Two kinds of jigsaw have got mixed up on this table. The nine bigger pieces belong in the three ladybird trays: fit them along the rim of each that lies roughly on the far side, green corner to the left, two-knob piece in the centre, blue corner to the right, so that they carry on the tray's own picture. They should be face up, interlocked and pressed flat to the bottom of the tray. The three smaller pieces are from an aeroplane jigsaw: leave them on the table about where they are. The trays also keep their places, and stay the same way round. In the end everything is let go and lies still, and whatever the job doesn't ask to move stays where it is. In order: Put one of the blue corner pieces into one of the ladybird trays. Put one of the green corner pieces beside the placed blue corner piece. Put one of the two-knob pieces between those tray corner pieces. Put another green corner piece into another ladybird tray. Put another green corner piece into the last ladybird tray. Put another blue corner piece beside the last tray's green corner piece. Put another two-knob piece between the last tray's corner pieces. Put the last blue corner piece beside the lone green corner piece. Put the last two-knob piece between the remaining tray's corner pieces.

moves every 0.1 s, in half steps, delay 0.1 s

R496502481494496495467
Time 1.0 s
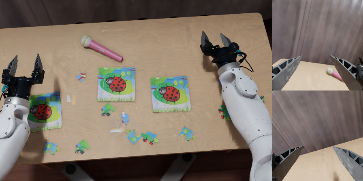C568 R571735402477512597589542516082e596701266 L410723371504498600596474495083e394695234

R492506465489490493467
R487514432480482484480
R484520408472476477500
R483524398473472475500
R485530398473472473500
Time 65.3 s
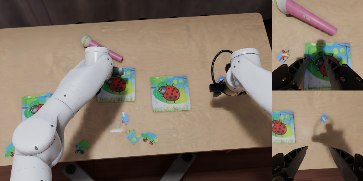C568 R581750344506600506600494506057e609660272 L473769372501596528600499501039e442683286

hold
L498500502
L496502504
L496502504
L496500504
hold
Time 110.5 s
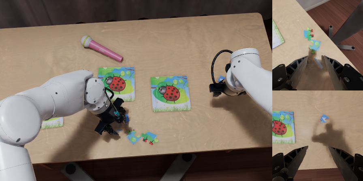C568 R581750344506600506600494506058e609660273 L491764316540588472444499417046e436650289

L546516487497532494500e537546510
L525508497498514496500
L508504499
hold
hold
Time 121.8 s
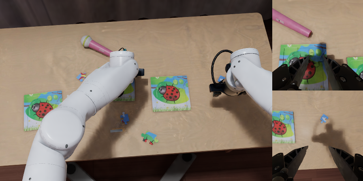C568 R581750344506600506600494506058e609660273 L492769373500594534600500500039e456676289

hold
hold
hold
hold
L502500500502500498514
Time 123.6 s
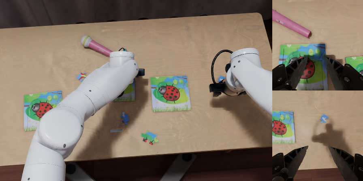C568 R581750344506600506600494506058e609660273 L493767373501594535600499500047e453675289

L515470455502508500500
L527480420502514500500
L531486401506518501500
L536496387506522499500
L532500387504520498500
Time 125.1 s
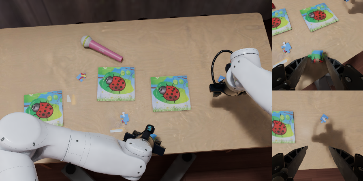C568 R581750344506600506600494506058e609660273 L514766307519587545592500461049e431674286

hold
hold
L498510500
L498516500
L500518500
L502510498
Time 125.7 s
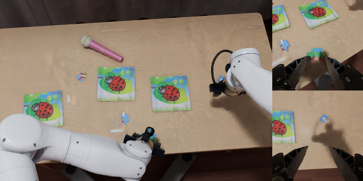C568 R581750344506600506600494506058e609660273 L514768308519588544592500461049e431676286

L502510498
L502512498
L502512496
L502508498
L502506498
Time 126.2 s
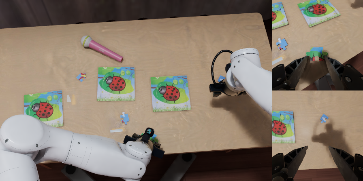C568 R581750344506600506600494506058e609660273 L514771308519588544592500461049e432677286

L502504498
L502504498
L502504498
L502502498500500500487
L502502498500500500487
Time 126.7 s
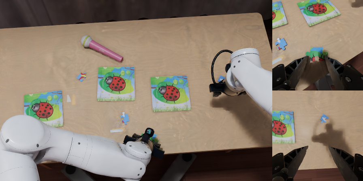C568 R581750344506600506600494506058e609660273 L514771308519588544592500461046e432678285

L502502498500500500492
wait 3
L498502500500500500506
L498502500
L498502498
L498500498
L498480500
L498462502
L491450529500496500500
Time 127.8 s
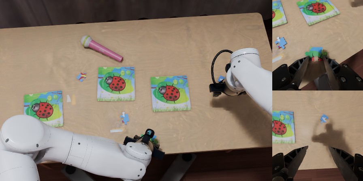C568 R581750344506600506600494506058e609660273 L514770307519588543592500461039e432677285

L483454548498492500500
L470464577496486500500
L462474594496484500500
L455482604496482500500
L455488602496482500500
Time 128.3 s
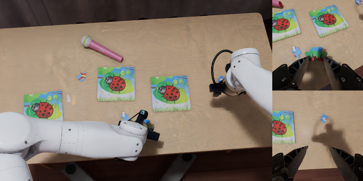C568 R581750344506600506600494506058e609660273 L506763323514591539596498471039e428671285

L455490602496480500500
L457490600494482497500e500504500
L457490600494482497500e506508501
L458494596494480497500
L460500594494482497500
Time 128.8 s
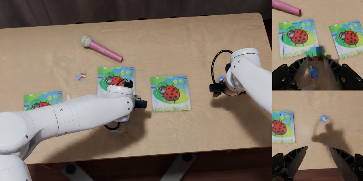C568 R581750344506600506600494506058e609660273 L495762345509593536599496485039e428671286

L462504594494482497500
L458514596494482497500
L460518594494482497500
L468516573496486500500
L482510552498490500500
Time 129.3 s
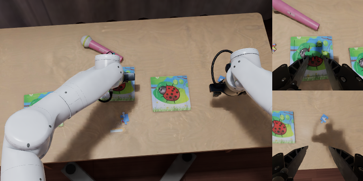C568 R581750344506600506600494506058e609660273 L484766367506595531600494500039e439674288

L493504525
L499500510
L502498502
L504496500
L502496502
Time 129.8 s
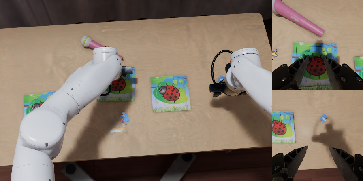C568 R581750344506600506600494506058e609660273 L483767372505595530600494503039e445676289

L500496502
L500496502
L502496502
L500496504
hold
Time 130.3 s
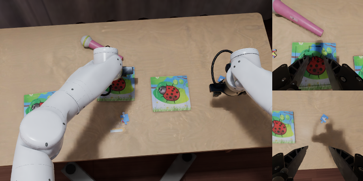C568 R581750344506600506600494506058e609660273 L483767372505595530600494503039e445676289

hold
hold
L500504500502500498500
L500506498502500496500
L498510498
L496512498
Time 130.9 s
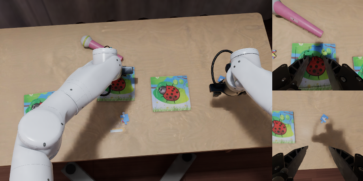C568 R581750344506600506600494506058e609660273 L483767372506595531600492503039e444676289

L498510496
L500506496
L500504498
L500504498
L500504498
L502504496
L500504498
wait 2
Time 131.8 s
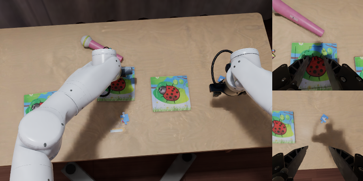C568 R581750344506600506600494506058e609660273 L483768372506595531600492503039e444677289

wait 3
L498500502
L496500504
L495500506
L498500504
L498500504
